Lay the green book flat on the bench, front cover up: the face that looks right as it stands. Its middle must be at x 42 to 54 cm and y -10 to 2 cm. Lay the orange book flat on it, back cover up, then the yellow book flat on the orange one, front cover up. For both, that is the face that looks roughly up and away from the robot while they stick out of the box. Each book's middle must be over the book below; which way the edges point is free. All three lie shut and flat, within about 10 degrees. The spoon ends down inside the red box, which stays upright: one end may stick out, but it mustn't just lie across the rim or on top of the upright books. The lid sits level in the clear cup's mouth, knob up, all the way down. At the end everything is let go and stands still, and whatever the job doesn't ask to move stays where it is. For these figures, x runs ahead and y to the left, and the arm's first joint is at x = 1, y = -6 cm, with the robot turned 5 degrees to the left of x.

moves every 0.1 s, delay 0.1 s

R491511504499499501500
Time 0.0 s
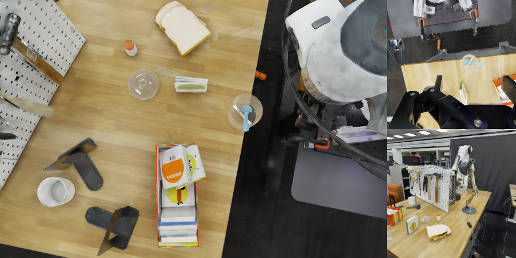C583 R555657288515598512468516407088e664583287

R482523508499497501500
R475534513498496501500
R480530513498496500500
R479531516499496500500
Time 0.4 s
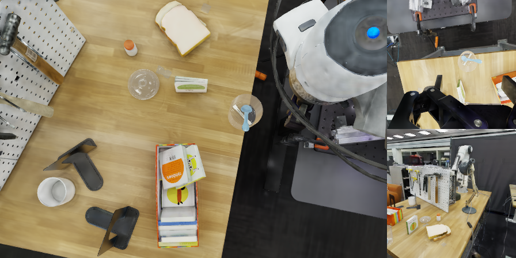C583 R550662289513599510469514406088e661581288

R476532517499495501500
R473535518499494502500
R479528516499495502500
R479529516499495501500
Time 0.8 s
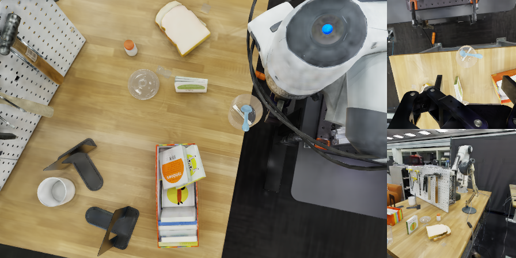C583 R543672292512599509472512405088e653578289

R477530517499495502500
R474534519499494502500
R480528516499495501500
R479530516499495501500
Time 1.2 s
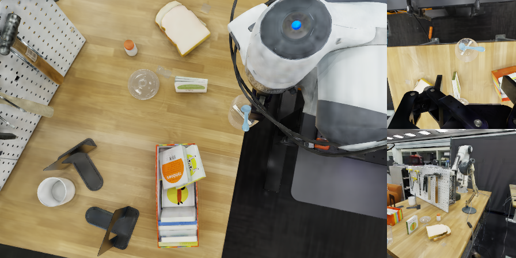C583 R537680296510599507476510404088e645576290

R476531517499494502500
R473535518499494502500
R479528516499495501500
R478530516499495501500
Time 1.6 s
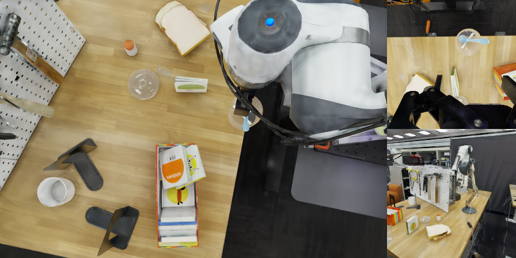C583 R531688298508600506479508403088e637575292

R475530516499495501500
R470533518499494502500
R475526515499495501500
R473528516499495501500
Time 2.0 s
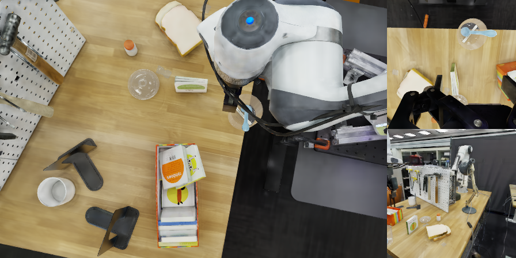C583 R524699302506600505483506402088e625575295

R471529516499494501500
R468533518499494502500
R474526515499495501500
R473529516499495501500
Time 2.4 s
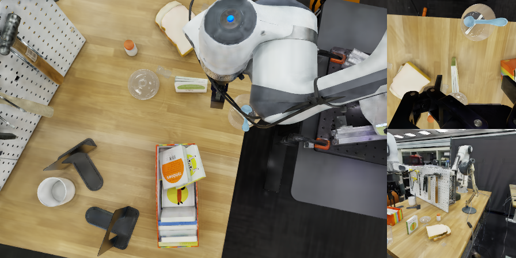C583 R518708306504600503487504401088e614576298

R470530516499494502500
R467534518499494502500
R473527515499495501500
R474531515499495501500
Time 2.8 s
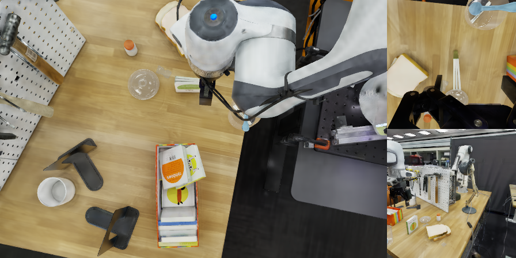C583 R511716309502600502490502400088e603579302

R474533515499495501500
R474535515499495502500
R478529513499496501500
R483528510500496501500
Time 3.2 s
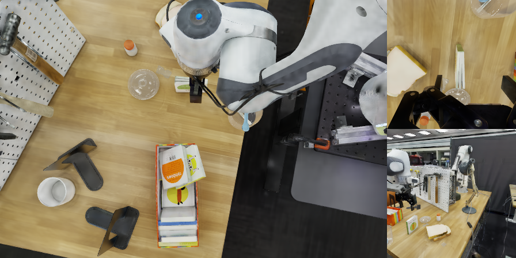C583 R505726312501600500493500400088e593583305

R488524508500497501500
R491521506
R493518506
R494514506
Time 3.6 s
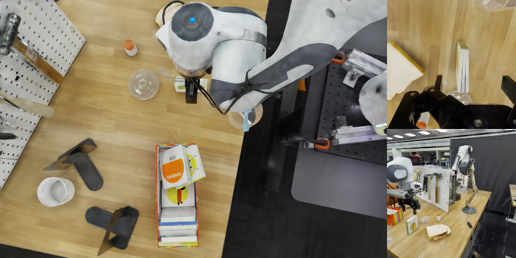C583 R503734312501600499495499400088e586587307

R494512506
R495510506
R495509505
R495509505
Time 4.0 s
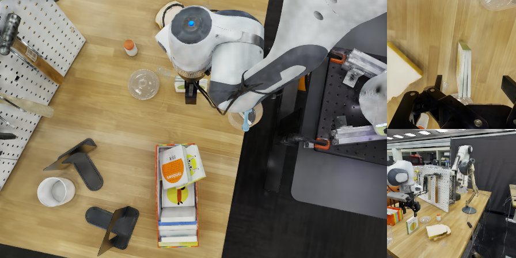C583 R502738313501600499495499400088e584590308

R495508505
R495505505
R495503505
R495501504
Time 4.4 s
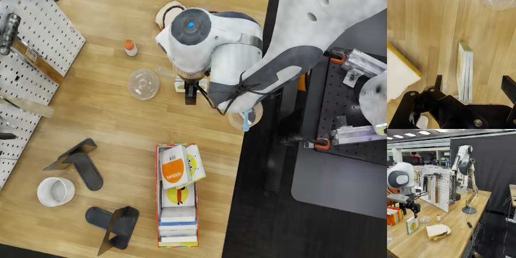C583 R502740313501600499495499400088e582591309

R496499504
R496499504
R496499504
R497499504
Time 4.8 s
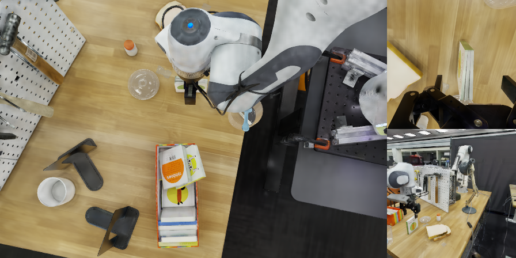C583 R502740313501600499496499400088e582591309

R498500502
hold
hold
hold
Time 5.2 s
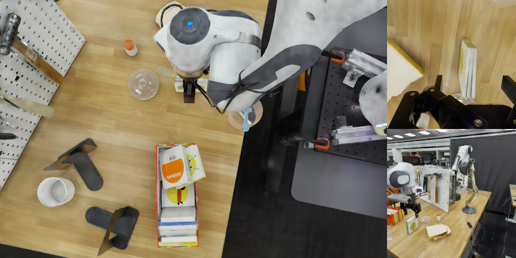C583 R501740314500600500496500400088e581591309

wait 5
R501510501500501500460
R501521501500501500460
R501520500500501500460
R501515500500501500460
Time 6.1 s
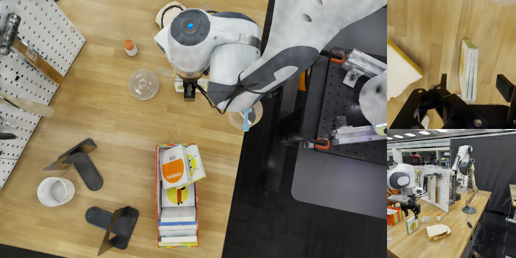C583 R501742314500600500496500400070e580592309

R499508499500501500460
R498502500500502500460
R498499500500502500460
R499498500500502500462
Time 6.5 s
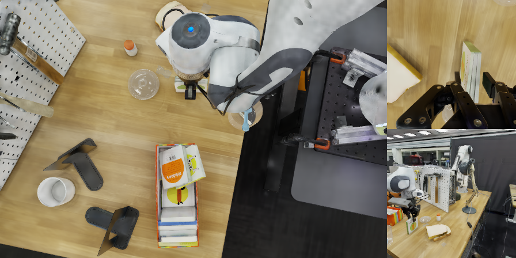C583 R501746314500600500497500400034e578594310

R500499499500502500471
R501500499500501500480
R504491501504503498482
R506482504507505497482
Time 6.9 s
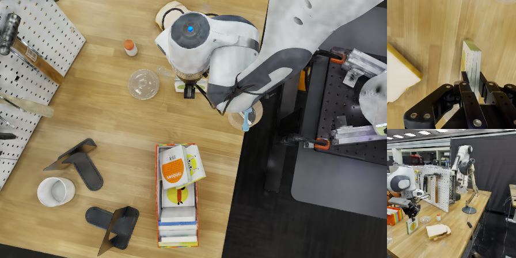C583 R501745314500600500495500400018e578594309

R510483507513508494482
R514484510516511492490
R516489511519512491490
R516493511519513491490
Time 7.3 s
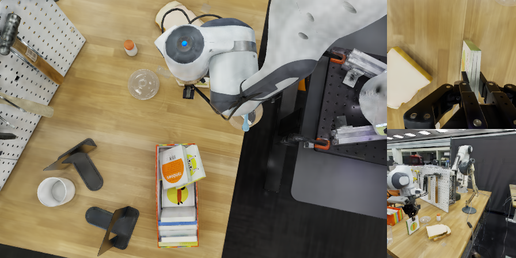C583 R503744317506599512488513402018e578593304

R516497513520513491490
R515500514520513491490
R514503515520513491490
R513506515520513491490
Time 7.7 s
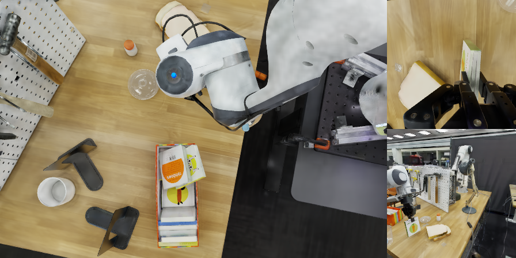C583 R508742320517594530477534409018e577594297

R512507515520513491490
R512507515521513491490
R512507515521513490490
R512507515521513490490
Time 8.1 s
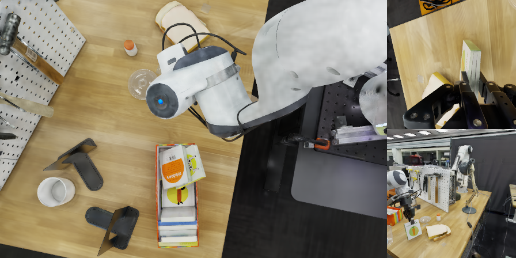C583 R511744323527586543470551419018e573598291

R511507514521513490490
R511508514521513490490
R511508514521513490490
R512509513520513490490
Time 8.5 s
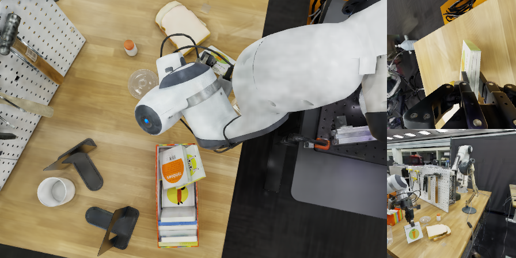C583 R516745328542571557464571439018e566607285

R508508509514510492490
R506510505509507494490
R505511502505506495490
R506510500504505496490
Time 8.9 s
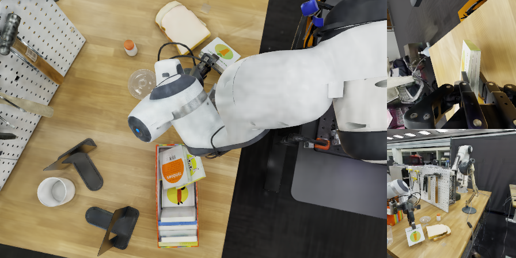C583 R517747331551559563464581454018e561616282

R507510498503505496490
R508510497502505496490
R508511497502505496490
R508510497502505496490
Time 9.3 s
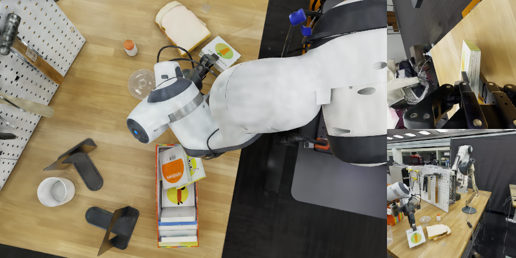C583 R518750332553555565464583458018e559620281

R508507497501504496490
R507505496500504496490
R507502495499503497490
R507501495498503497490
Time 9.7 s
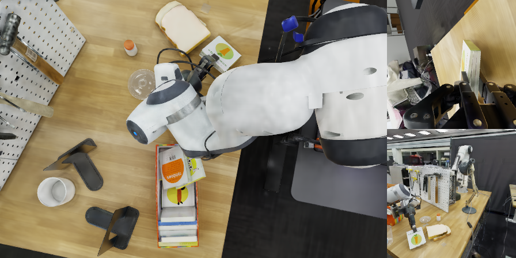C583 R518752333554553565464585461018e558623280

R508500495498503497490
R508500495498503497490
R507500496498502497490
R504501497498501498490
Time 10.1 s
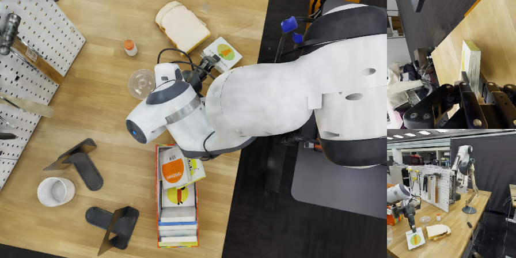C583 R519752332556553564464585461018e558623280

R502501498
hold
hold
hold
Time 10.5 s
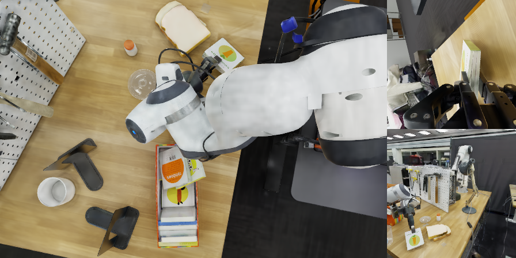C583 R520752331557553563465585461018e558623280

hold
hold
R501500501500500500540
R502500502500500500540
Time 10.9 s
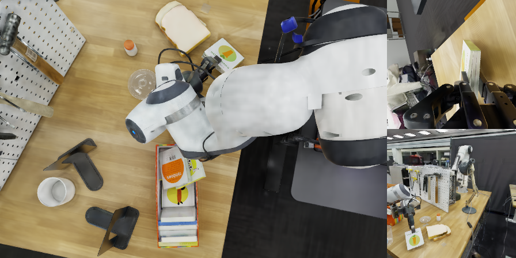C583 R520752331557553563465585460018e558623280

R503501503500500500540
R504503505500500500540
R506504507500500500540
R507506509500500500540
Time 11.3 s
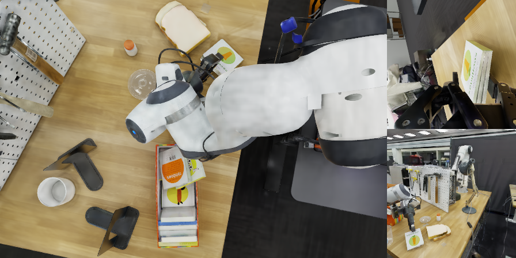C583 R520752332557553563465585460048e557624280

R507507508500500500534
R506509508500500501526
R495505495499500501517
R484501483499499501508
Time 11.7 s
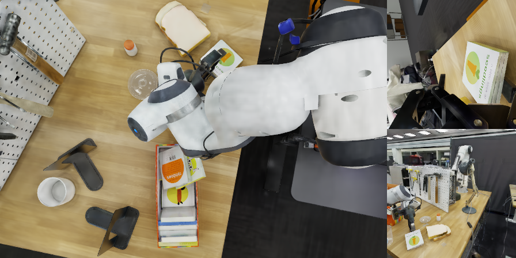C583 R521754333558551563466586461083e557625280

R484479476499492501500
R489457473499485499500
R498442474499479498500
R505432475499475498500
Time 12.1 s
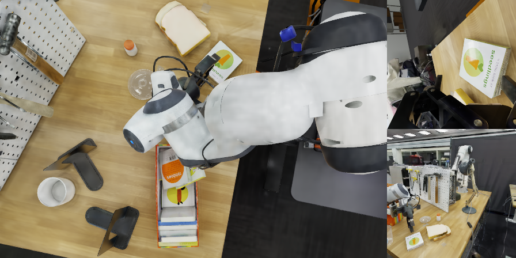C583 R516749327553551567470586458087e559622278

R511440475498473497500
R515451476497472497500
R515466475497472497500
R512477474496471497500
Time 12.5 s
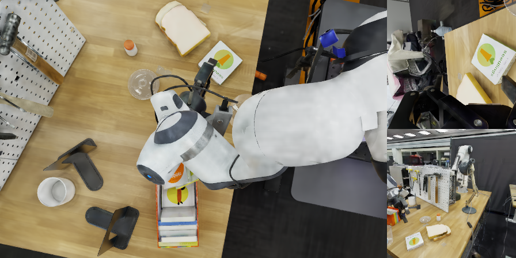C583 R515733319537549579485587453087e569609273

R509484473496471497500
R507487472496470498500
R506487471495470498500
R506486471495470497500
